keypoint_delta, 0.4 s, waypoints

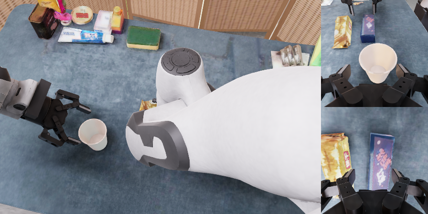R 36 742 307, 0 100 2, -10 2 -99, 68. L -211 738 317, 78 61 -14, -19 2 -98, 85. Camera 823, 0 89 45, 100 0 0

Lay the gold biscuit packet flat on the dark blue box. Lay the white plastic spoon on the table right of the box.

R585467484477502477519499514 L522442508489517508480523501
